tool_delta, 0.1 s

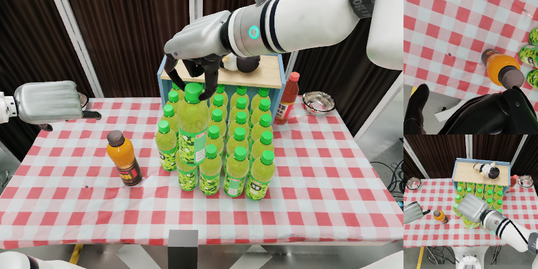R -14 278 332, -26 91 -32, -79 -1 61, 29, tips -33 98 110, -52 122 132, -44 85 76, -55 85 60, -71 83 44. L -302 419 392, -1 100 8, 95 -2 31, 96, tips 36 72 133, 48 155 136, 51 84 90, 60 82 69, 72 87 49. Camera 704, 0 76 65, 100 0 0

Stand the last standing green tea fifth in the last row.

R520535548507497489471t500500500i500499500 L513449497503501486506t500500500i500500500
